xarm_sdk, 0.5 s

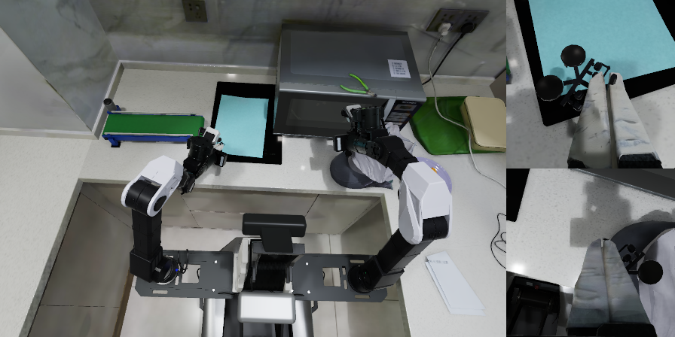R 403 -237 225, 62 13 -77, 21 -98 0, 4. L 415 171 125, 79 -34 -51, -39 -92 2, 4. Camera -105 49 970, 46 0 -89, 3 -100 2
right.set_servo_cartesian([403.4, -237.2, 224.8, 179.8, -39.6, 12.4])
right.set_gripper_position(31)
left.set_servo_cartesian([415.2, 171.0, 124.8, 178.1, -59.1, -21.3])
left.set_gripper_position(32)

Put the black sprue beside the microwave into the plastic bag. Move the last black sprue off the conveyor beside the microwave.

right.set_servo_cartesian([414.8, -289.4, 238.6, 179.9, -39.9, 6.4])
right.set_gripper_position(0)
left.set_servo_cartesian([388.9, 96.3, 101.4, 177.5, -58.4, -29.9])
left.set_gripper_position(0)
